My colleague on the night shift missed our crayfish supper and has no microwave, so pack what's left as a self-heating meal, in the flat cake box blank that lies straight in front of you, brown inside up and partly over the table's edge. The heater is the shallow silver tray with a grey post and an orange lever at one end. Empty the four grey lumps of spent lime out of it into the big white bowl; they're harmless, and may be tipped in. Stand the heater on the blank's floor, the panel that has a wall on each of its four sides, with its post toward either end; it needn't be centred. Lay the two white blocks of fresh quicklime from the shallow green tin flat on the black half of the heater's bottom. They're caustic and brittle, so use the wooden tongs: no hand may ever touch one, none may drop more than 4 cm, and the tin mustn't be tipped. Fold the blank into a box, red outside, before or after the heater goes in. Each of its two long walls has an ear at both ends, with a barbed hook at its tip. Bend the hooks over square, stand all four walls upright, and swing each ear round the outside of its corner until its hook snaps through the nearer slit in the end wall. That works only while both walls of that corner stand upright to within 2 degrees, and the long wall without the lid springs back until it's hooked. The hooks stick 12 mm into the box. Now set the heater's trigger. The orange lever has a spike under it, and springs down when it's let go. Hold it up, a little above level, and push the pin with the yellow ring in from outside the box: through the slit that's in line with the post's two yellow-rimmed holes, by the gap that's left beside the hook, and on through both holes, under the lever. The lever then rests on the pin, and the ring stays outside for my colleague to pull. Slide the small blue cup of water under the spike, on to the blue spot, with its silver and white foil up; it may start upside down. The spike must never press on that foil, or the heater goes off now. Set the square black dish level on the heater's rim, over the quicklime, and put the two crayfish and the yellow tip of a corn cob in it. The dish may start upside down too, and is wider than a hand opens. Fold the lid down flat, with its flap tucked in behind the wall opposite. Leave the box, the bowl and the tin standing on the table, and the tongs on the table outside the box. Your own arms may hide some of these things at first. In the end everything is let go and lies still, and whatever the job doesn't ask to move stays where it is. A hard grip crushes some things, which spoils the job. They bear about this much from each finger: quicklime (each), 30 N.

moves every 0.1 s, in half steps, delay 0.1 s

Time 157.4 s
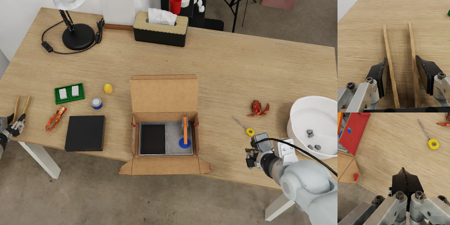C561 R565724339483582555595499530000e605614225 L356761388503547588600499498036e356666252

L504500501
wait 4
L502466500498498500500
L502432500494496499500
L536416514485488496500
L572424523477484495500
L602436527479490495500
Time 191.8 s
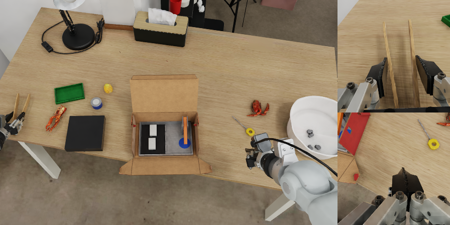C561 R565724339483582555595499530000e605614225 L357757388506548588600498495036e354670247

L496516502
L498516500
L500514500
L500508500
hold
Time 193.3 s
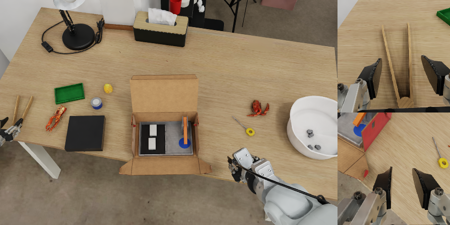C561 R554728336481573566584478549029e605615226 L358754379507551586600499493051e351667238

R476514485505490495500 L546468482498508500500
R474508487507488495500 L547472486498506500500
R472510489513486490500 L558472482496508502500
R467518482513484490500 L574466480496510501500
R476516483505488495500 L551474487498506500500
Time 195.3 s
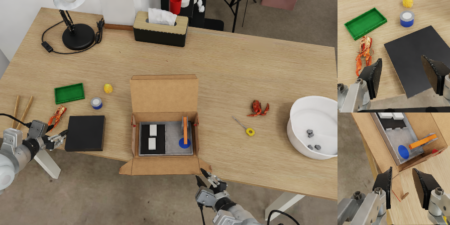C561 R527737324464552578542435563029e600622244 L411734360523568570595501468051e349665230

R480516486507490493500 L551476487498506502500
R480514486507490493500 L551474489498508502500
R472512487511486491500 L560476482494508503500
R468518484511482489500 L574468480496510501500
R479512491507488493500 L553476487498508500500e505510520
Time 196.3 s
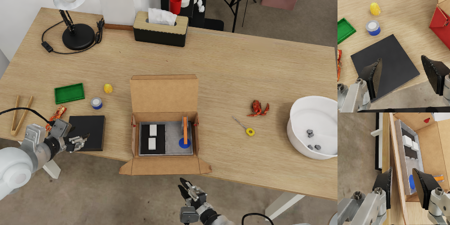C561 R511744318450542576510415553029e592632260 L431726354528572563591501459051e351666237

R479514509509488493500
R486510516505492495500
R490506517504496498500
R490504513504496498500
R489506511504496498500
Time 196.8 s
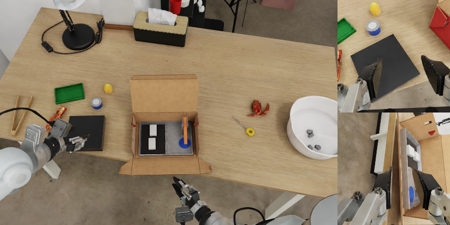C561 R506747320446540574501412548029e587635266 L431726354528572563591501459051e351666237

R492506513504496498500
R492506513504496498500
R493504509
R497502504
hold
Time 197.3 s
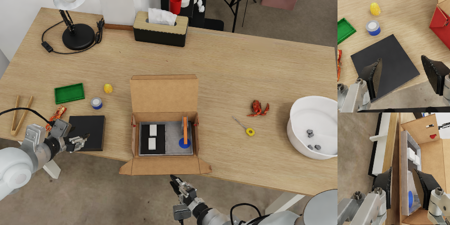C561 R504748322445539574498411546029e585636268 L431726354528572563591501459051e351666237

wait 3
R492506513
R485510524
R483510526
R490506515
R491506511
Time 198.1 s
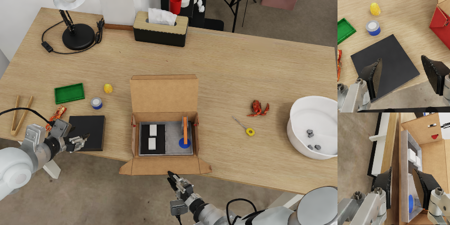C561 R502750326445539574498411545029e583638270 L431726354528572563591501459051e351666237

R493506511
R492506513
R492506513
R491506511
R491506511
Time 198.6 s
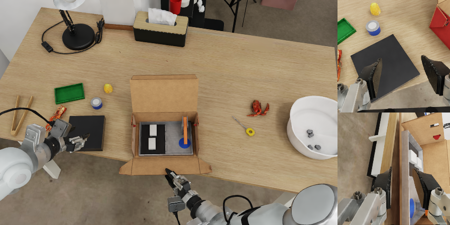C561 R500752329445539574498411546029e582640271 L431726354528572563591501459051e351666237

R495504509
R497502504500500500470
R500500502500500500470
R500500500500500500481
hold
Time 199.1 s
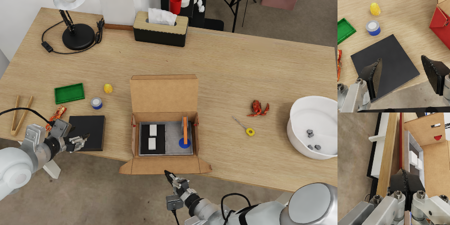C561 R499752330445539574498411545002e581640272 L431726354528572563591501459051e351666237

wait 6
R501494504490500499498 L524506485494494501500
R501490506478500499498 L548512468488490504500
R501486508476500499498 L571510459486494504500
R501486508476500499498 L570506461486492504460
R501488510474500499498 L568506463486492504460
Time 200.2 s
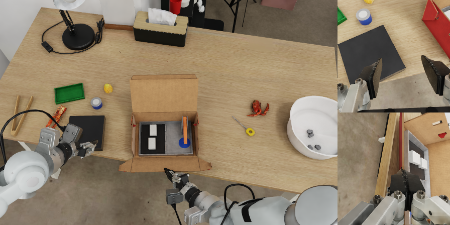C561 R499750332445549567498418558002e581632269 L439729348521578559594499467046e353666245

R501488510476500499498 L568506463486492504460
R501488510476500499498 L564508466486490504478
R502488512473500497498e506476481 L566510465486492504492
R500490512475500497498e504482485 L566512465488492504500
R500490514472500500498 L553530487489490505500e552488572
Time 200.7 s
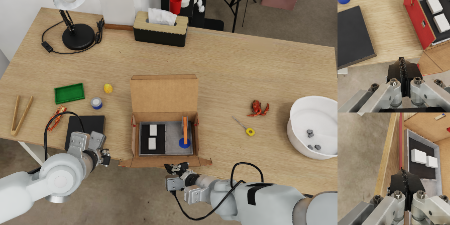C561 R499747334446564554497434575002e580624264 L454732338513586549597498477000e362666262

R500490516472500500498 L539544505486492504500e551488564
R500492514480498499498 L518540514490492503500
R500492516476498499498 L505518511496496502500
R501492520466500498498 L502506504
R499492524462500499498
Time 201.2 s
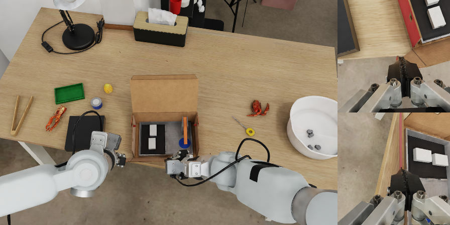C561 R499745338446576536497456590002e578621264 L462739338509590543598499482000e370665273

R499494526464500499498e489532528 Le502482502
R500498518480500499498e502528516 Le502478502
R500498518482500500498
R500500516478500499498
R501500520478502499498
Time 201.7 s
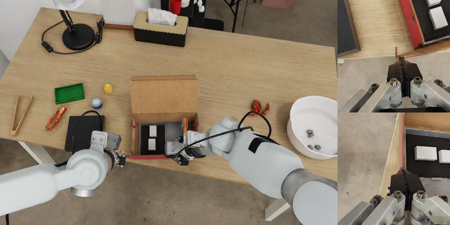C561 R499744342446583514496481598002e575627269 L461739338508590543598499482000e370663273

R501500520480502499498e489540526
R501502520480500499498e491548527
R501502520478500501498 Le502480502
R500502518484502500498 Le502480502
R500502512494502499498
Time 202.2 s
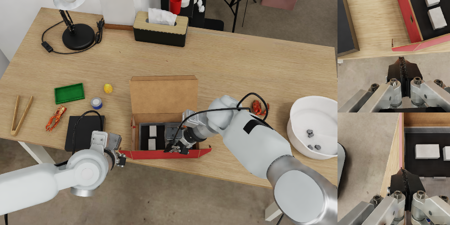C561 R499743345447584498496500600003e571635275 L462740338509590543598499482000e371661273

R501504506
Re508508501
Re508508499
hold
hold
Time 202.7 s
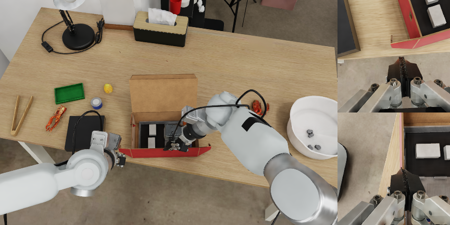C561 R498743346447585497497502600003e570637276 L461740338508590543598499482000e371660274

hold
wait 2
L501514504
L499530508
L495542509
L495544509
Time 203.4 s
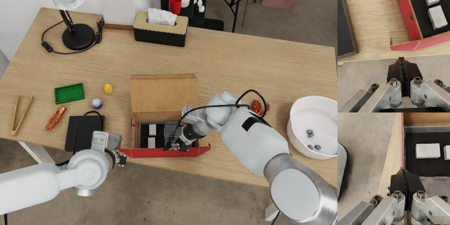C561 R498743346447585497497502600003e570637276 L462742339509590544598499482000e371661274

L495526521
L492512533
L498502545
L506502546
L517500540
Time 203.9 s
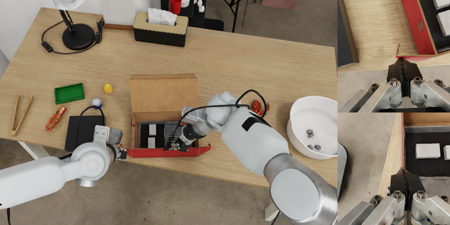C561 R498743346447585497497502600003e570637276 L461747346509590543598499482000e374662277

L520500532
L517502520
L514502512
L515502510
L517500506
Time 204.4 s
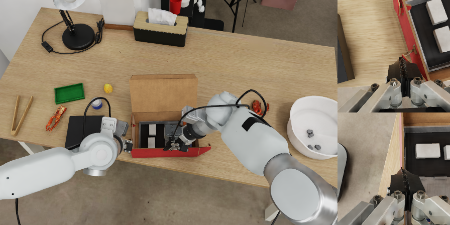C561 R498743346447585497497502600003e570637276 L465747352508590543598499482000e378662281

L515500504
L512500502e513488510
L516500502e515486510
L520500499
L520500497
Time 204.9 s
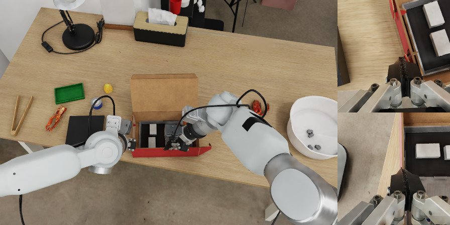C561 R499743347447585497497502600003e570637276 L468747354507590543599500483000e381661283

R499502496 L514500496
R497502494 L513500494
R497502494 L511502495
R495502495 L511502495
R495502495 L511500495
R495502495 L511500495
R495502495 L511502495
R495502495 L511502495
R495502495500498500514 L505500493
R495502495500498500512 L501500494
R512476496500502500509 L495502493
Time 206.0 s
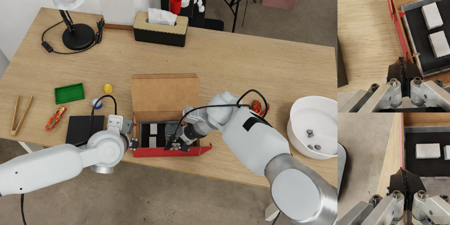C561 R499744347447585497497502600007e571637276 L469747354508590543599500483000e382660284

R531446502500506500500 L489502495
R527452507e534490480 L492500497
R521468505500516500500e541490475 L496500499
R516472498498530500500
R528470494500536498487
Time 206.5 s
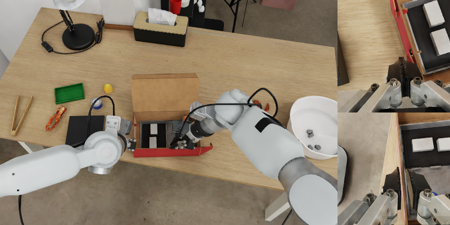C561 R505737347448585501508503600013e577634271 L468747353508590543598499482000e381660283

R533476490500536498487 Le502486502
R538488483500536498493 Le504484501
R538490483500534498500
R538490481498534498500e546488454
R538492483498536496500e541490456
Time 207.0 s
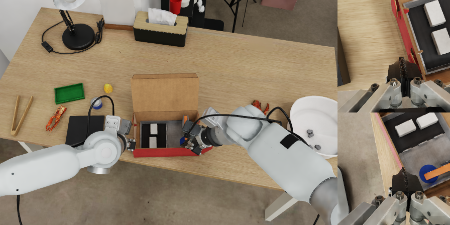C561 R515733346453586518541503591000e589627260 L467747353508590543598500482000e381659283

R534490484500536498500
R530490484500534498500
R534492484500534498500
R534492485500534498500e506466467
R534492485500536498500e494458470 Le504486501
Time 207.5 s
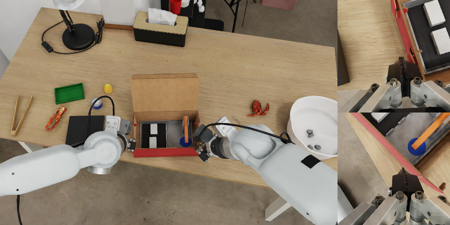C561 R525732343464588531569503572000e597625250 L468747353508590543598499482000e381658283

R541494489499536494500 Le504486501
R541498487499534496500
R541498487500536498500
R535504491500536498500e485470490
R526508499500530498500e472468502
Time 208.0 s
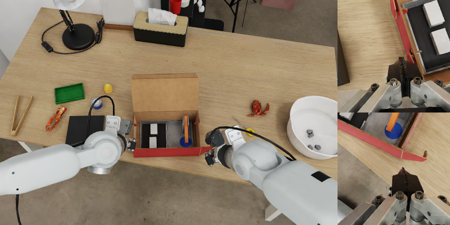C561 R535732340478589540589501545000e598619245 L468747353508590543598499482000e381657283

R522508501499520496500
R513508506500514498500
R503508510500510500500
R499510510500508500500
R500508514502508500500e478492517 Le504488501
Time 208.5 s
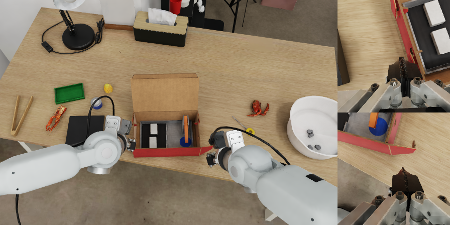C561 R539736340486590542595500530000e594616246 L468747353508590543598499482000e381657283

R498508514502508500500e476490517 Le504486501
R504508512502510498500
R505504511502506498500
R501500506
R501496506
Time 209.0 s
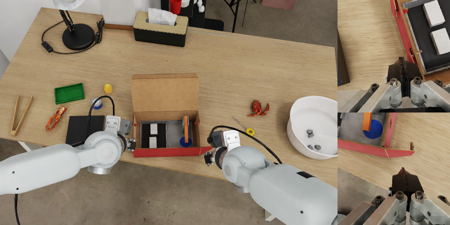C561 R539738342490590543597499524000e590615250 L468747353508590543598499482000e382655283

R501496504
R501496504
R501496504
R501496504
hold
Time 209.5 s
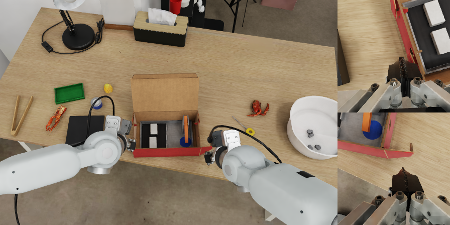C561 R539738342490590543597499524000e590615250 L468747353508590543598499482000e382655283

hold
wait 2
R501516504
R503530510
R505542509
R507542509
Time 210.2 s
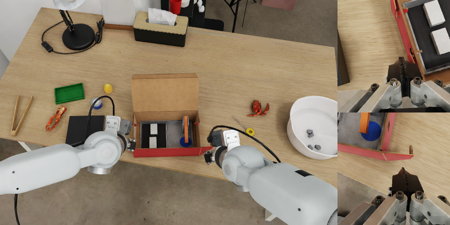C561 R539741344490589544597499525000e589617252 L468747353508590543598499482000e382655283

R507528521
R507512535
R500502544e491518523
R487500544e487518526
R477500537
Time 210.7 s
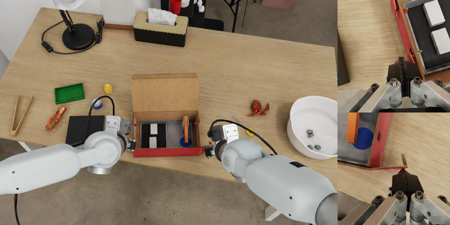C561 R540745351490590543597499525000e587621257 L468747353508590543598499482000e382655283

R474500530
R478500521
R481500512 L504500499
R481500508 L508500499e511490507
R480500505 L508500501e511490507
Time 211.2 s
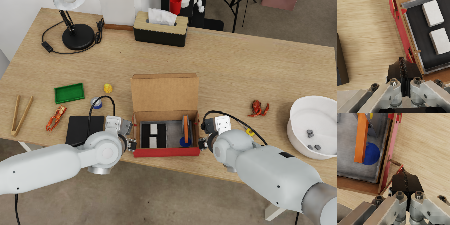C561 R535745357490590543597499524000e583623262 L468747353509590543598499482000e382655284

R480500505 L506498503
R484502502 L504498501500498500500
R482502500 L506498501
R477502497 L510498501
R475502497 L510498501
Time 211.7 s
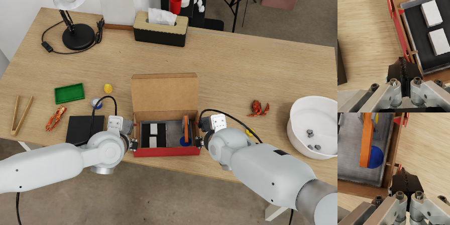C561 R533745358491590544597498524000e582623263 L469747353508590543599500483000e384654285

R483502496 L508500499
R483502496 L508500499
R483502494 L508498499
R483502494 L508500499
R483502494 L508500497
R483502494 L508500497
R483502494 L508500497
R483502494 L508500497
R514496496502502504500 L479492497502504498500
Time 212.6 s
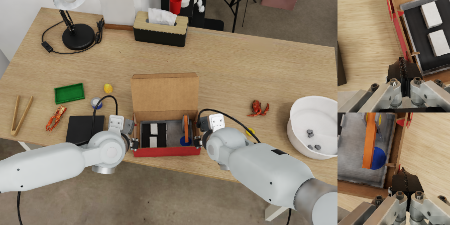C561 R533745358491590544597498524000e582623263 L469747354507590543599500483000e383653284

R542490497504506503500 L453484496504506498500
R562490496506508501500 L435482498504506499500
R568496497510510501500 L437476500504508499500
R570504493512514500500e556518465 L436470500506512499500
R575508490510516501500e558526464 L432464503508512497500
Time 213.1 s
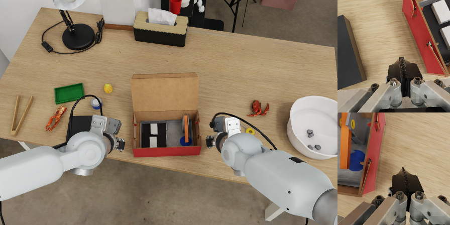C561 R545742359493586551598498517000e589623258 L459742353512588545597499476000e373653275

R543508490506510503500 L454478500504508498500
R546506494508510501540 L454476500506508499500
R562508494510512501540 L448468501508512499500
R577512490512516500538 L432462503508510497500e457496429
R551508491508512501519 L454474502504506498500e474488455
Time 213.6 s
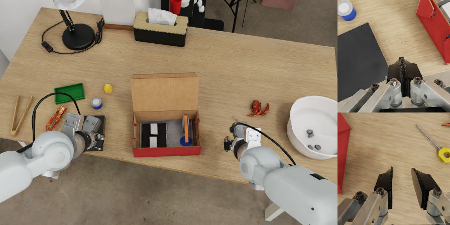C561 R561743359498580560600498506032e599628250 L446735354520585549594498465000e362654261

R547512492508510501507e533526478 L452474502504508499500
R559510501512512500500e537534473 L446470503506512499500
R562516496508514501500 L436468506506508499500
R546512496506512501500 L448474505506506499500
R531518506506508501500 L466484502
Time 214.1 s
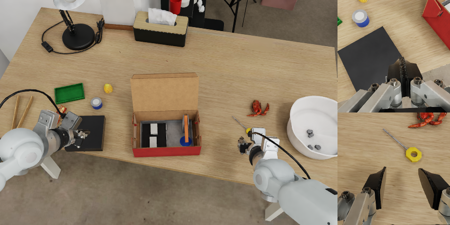C561 R575744359505574567600498495044e606633245 L435728354526582550590498456000e356651249

R520526512504506499500 L482498500e501480492
R512526513502504500500 L494502501e506472501
R508518513502504500500e501520510 L494500501
R507514511 L494500501
R507512509502504502500
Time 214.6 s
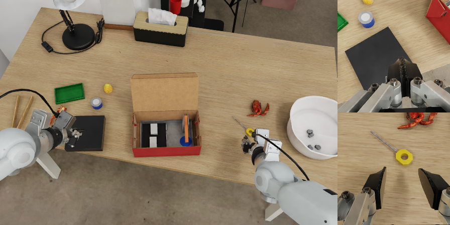C561 R579748361508572569600498490044e607637247 L432726354527582551590499456000e356646246

R507510509 L496504501e508470503
R505512509502502500500 L496502501e513462504
R503512510 L496498501
R501508506
hold
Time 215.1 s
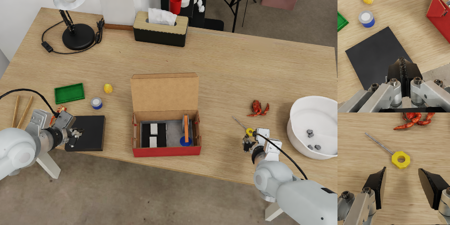C561 R581751363509571570599499488044e607639248 L432726354526582551590499456000e357643246

hold
hold
hold
hold
hold
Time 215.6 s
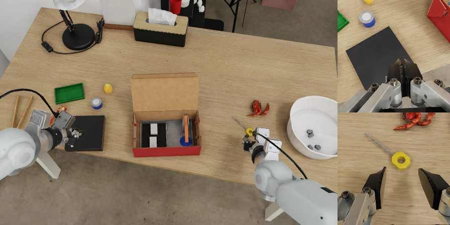C561 R581751364509571570599499489044e607640249 L432727354526582551590499456000e357642246

hold
R502514512502496502500
R505524522502492502500
R513526523500492498500
R510516515
